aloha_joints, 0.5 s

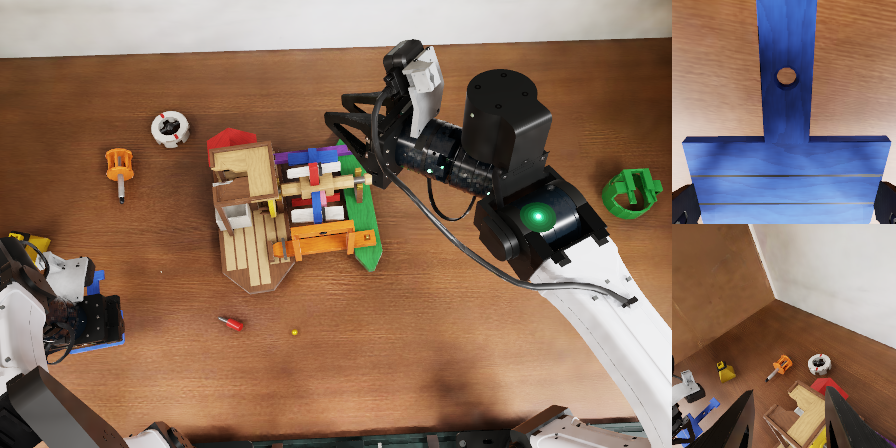R joints 26 79 76 -12 -29 8, 357 9 397, 54 80 -25, 76 -60 -26, 32. L joints 37 86 49 -51 2 28, 198 389 71, 5 -1 -100, 15 -99 1, 83. Camera 19 32 914, 37 -2 -93, -4 -100 0
[0.638, 1.493, 0.859, -0.894, 0.027, 0.489, 0.87, 0.446, 1.385, 1.320, -0.203, -0.513, 0.137, 0.34]

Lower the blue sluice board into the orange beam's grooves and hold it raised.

[0.499, 1.312, 0.914, -0.879, 0.161, 0.469, 0.44, 0.461, 1.395, 1.351, -0.202, -0.488, 0.149, 0.34]
